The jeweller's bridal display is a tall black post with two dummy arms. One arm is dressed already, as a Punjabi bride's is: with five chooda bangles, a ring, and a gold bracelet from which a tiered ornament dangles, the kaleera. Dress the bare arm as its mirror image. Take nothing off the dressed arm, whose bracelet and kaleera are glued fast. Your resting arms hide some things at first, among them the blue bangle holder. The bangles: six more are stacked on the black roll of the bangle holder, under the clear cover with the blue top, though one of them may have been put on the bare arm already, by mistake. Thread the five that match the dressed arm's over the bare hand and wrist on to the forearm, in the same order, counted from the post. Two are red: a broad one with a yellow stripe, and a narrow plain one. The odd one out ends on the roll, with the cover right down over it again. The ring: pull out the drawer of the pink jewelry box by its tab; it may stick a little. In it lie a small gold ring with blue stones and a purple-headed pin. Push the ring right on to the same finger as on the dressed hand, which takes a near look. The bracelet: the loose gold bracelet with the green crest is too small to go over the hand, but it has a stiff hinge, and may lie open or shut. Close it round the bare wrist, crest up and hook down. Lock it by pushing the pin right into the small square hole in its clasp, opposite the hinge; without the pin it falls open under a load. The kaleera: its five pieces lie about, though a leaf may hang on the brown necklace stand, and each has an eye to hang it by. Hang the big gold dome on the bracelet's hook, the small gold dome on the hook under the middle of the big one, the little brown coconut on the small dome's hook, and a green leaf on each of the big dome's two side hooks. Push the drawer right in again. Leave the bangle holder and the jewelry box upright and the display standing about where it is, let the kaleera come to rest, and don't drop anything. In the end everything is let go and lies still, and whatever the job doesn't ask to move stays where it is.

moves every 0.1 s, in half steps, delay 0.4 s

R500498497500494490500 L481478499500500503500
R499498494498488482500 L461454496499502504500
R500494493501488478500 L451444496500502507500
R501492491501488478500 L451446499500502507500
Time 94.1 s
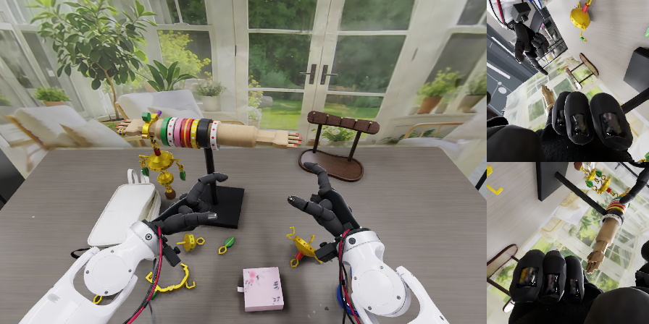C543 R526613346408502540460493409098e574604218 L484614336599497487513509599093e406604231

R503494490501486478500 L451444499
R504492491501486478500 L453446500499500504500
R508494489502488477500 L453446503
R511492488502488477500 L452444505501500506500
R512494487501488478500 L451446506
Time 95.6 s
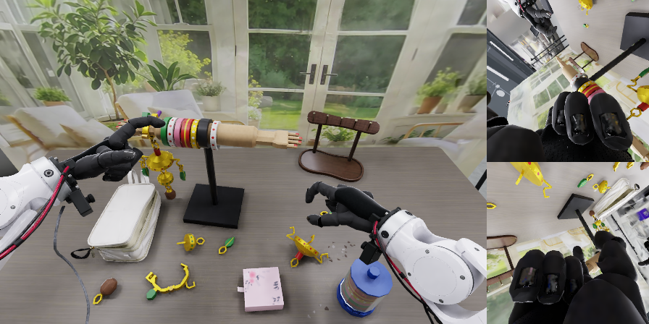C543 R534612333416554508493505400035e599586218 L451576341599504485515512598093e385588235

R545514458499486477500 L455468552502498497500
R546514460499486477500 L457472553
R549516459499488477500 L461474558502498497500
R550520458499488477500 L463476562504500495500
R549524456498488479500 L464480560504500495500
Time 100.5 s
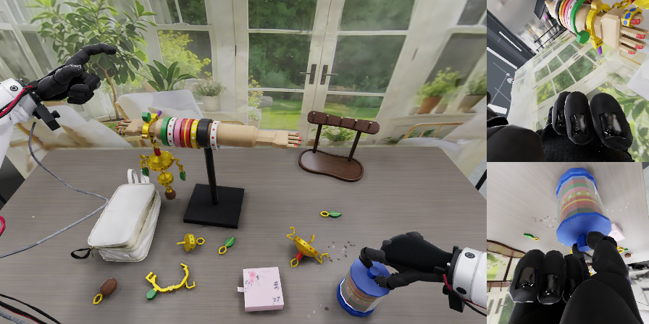C543 R564634310451586486528500404020e610566209 L422559383599495485515503599093e396570279

R500460500
R500420500
R498400503
R499406502
R500410500
R500410500
R527434507503512500490
R554456514503524500490
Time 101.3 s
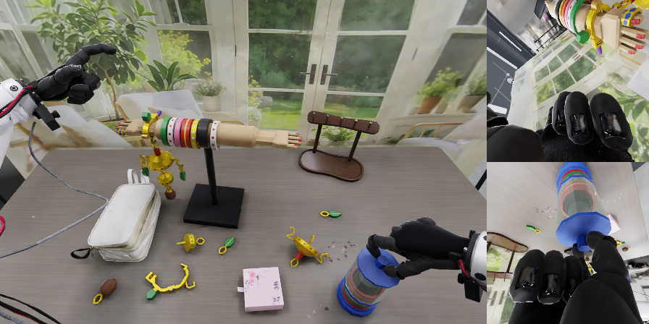C543 R564617310451586485528499404020e610563206 L422559383599495485515503599093e396570279

R551478512500524500490
R551496515502520501490
R560514519502518501490
R566520521500518500490
R562522523500516500490
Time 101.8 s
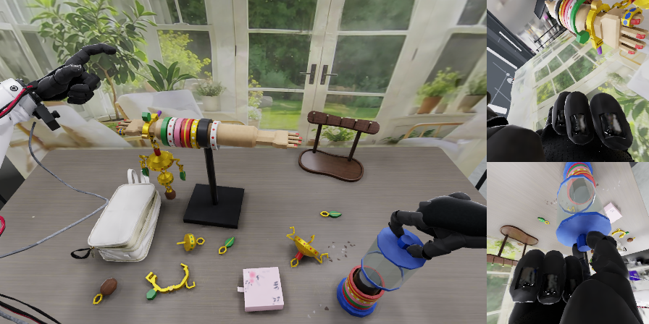C543 R571603312450586491517500401020e609563203 L422559383599495485515503599093e396570279

R564526524500516500490
R562528523500516500490
R560530523500516500490
R560534526500514500490
R558534525500514500490
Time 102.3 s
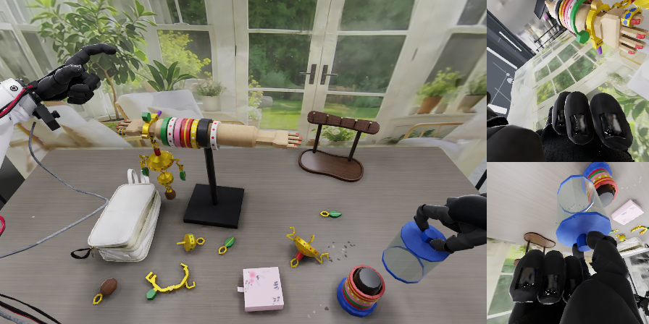C543 R584607316449586498504500400020e609564202 L422559383599495485515503599093e396570279

R556536525500514500490
R554540524500514500490
R552542523498512499490
R548546522498514499490
R547552524501514498490
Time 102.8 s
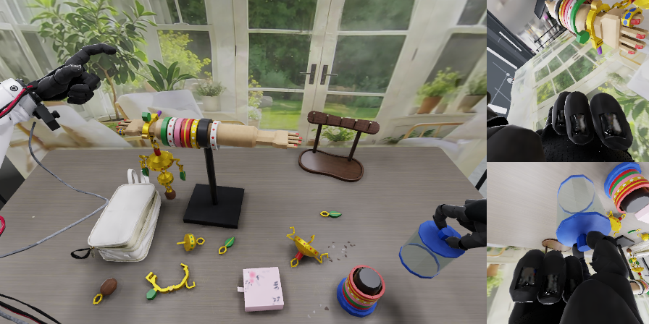C543 R600616322449586506490501401020e610564207 L422559383599495485515503599093e396570279

R541552522500514500490
R523546512498508499490
R506540505
R499540502
R499542502
